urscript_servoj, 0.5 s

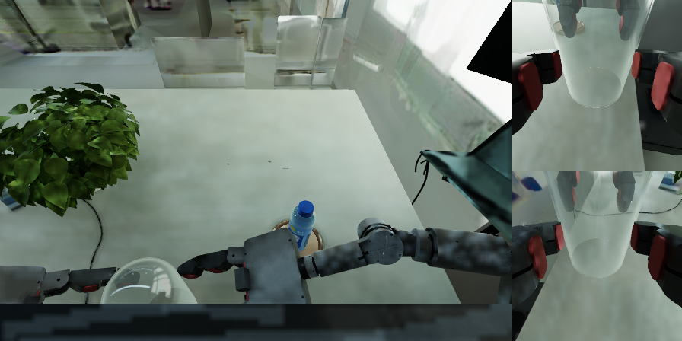R joints 139 -70 2 94 -85 25 -52, 279 162 123, -10 90 -43, 99 11 1, 106. L joints -8 -26 57 -106 35 -65 -51, 259 288 122, 12 -89 -43, -99 -13 -1, 106. Torso joints 556. Base. Head 0 49. Camera 136 -1 747, 66 0 -75, 0 -100 0
servoj([2.4208, -1.2275, 0.0300, 1.6479, -1.4769, 0.4366, -0.9049]) # right
rq_move(0) # right
servoj([-0.1326, -0.4553, 0.9912, -1.8510, 0.6091, -1.1427, -0.8914]) # left
rq_move(0) # left
set_torso([0.556])
set_base([0.000, 0.000, 0.0000])
set_head([-0.0014, 0.8496])

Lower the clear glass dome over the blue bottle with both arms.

servoj([2.4545, -1.2295, 0.0243, 1.6778, -1.5174, 0.4412, -0.8201]) # right
rq_move(1) # right
servoj([-0.1071, -0.4639, 0.9243, -1.8790, 0.6243, -1.1525, -0.9399]) # left
set_base([0.000, 0.000, 0.0004])
set_head([-0.0009, 0.8477])
